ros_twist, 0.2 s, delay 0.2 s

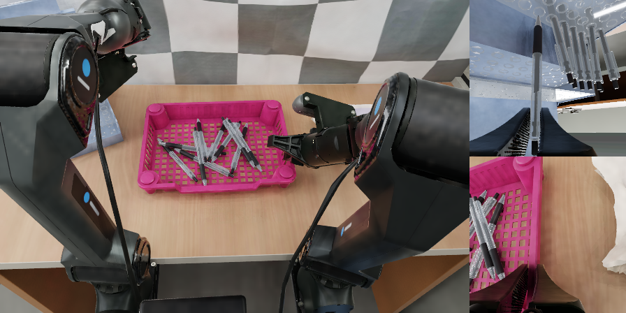R 239 -132 44, 50 34 -80, 4 -93 -37, 7. L 347 300 190, 37 75 -55, -88 46 4, 9. Camera -192 1 581, 62 -3 -78, -2 -100 2

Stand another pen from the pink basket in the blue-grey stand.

right_twist: {linear: {x: 0.000, y: -0.003, z: 0.000}, angular: {x: 0.00, y: 0.00, z: 0.00}}
right_gripper: {position: 0.001}
left_twist: {linear: {x: 0.001, y: 0.000, z: -0.029}, angular: {x: 0.00, y: 0.00, z: 0.02}}
left_gripper: {position: 0.003}
